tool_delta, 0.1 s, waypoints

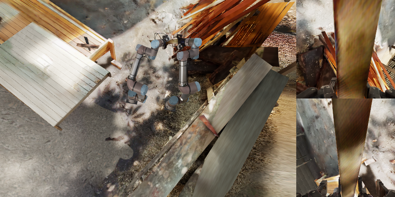R 382 1347 1182, -60 62 51, 9 69 -72, 88. L 316 1389 1213, 53 58 62, -9 -69 72, 49. Camera 1822, 7 93 36, 100 -8 0

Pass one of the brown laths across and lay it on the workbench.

R499500500500500500499 L481499458500500500460
